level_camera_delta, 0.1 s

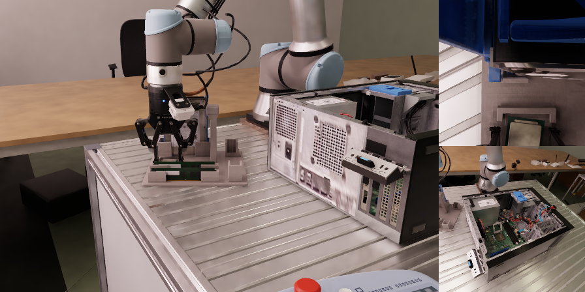R -117 333 878, 0 100 0, 100 0 1, 48. Camera 357, 0 33 95, 100 0 0

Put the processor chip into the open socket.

R501502501500500499460
